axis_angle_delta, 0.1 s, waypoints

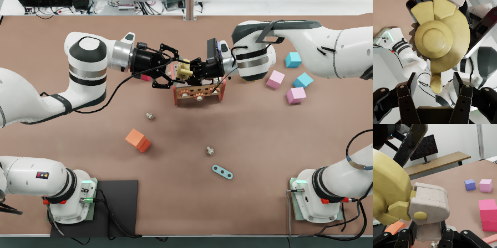R 398 56 280, -4 95 -31, 96 -4 -26, 38. L 325 34 413, -10 -96 -27, 80 -24 55, 61. Camera -87 27 1040, 35 0 -94, 0 -100 0

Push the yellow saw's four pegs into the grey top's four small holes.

right position: 0.0 0.0 0.0; rotation: -0.84 -0.53 -0.12 0.4; gripper: 0.0
left position: 0.3 4.4 1.1; rotation: 0.98 0.19 0.02 0.5; gripper: 6.0
